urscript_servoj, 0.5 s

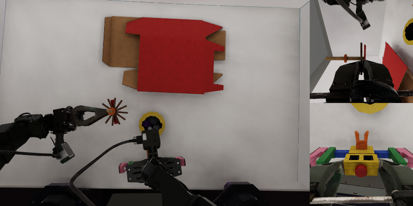R joints 58 5 33 7 52 48, 146 -6 123, -10 6 -99, 9 -99 -7, 59. L joints 10 15 46 90 -89 60, 315 127 234, 17 -99 -1, 0 1 -100, 3. Camera 298 -4 854, 7 -1 -100, -1 -100 1
servoj([1.0129, 0.0857, 0.5817, 0.1246, 0.9044, 0.8446]) # right
rq_move(25) # right
servoj([0.1753, 0.2545, 0.8036, 1.5647, -1.5547, 1.0412]) # left
rq_move(241) # left

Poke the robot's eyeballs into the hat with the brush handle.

servoj([0.9842, 0.2120, 0.5215, 0.1949, 0.9557, 0.8634]) # right
rq_move(183) # right
rq_move(255) # left
